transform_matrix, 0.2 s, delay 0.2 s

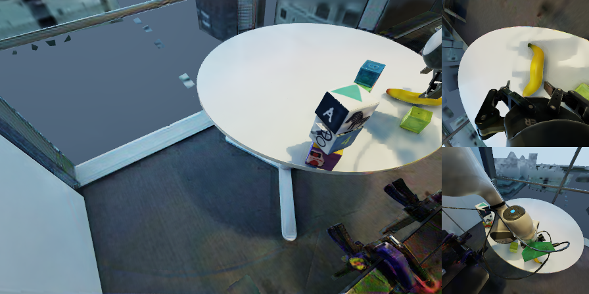R 472 -465 62, 28 -33 -90, -61 66 -43, 88. Camera 275 413 539, 56 -27 -78, -50 -86 -6
matrix: -0.736 -0.614 0.285 0.472 -0.676 0.660 -0.327 -0.465 0.013 -0.434 -0.901 0.062; gripper: 0.088

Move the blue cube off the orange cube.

matrix: -0.474 -0.848 0.236 0.492 -0.879 0.437 -0.193 -0.398 0.060 -0.299 -0.952 0.106
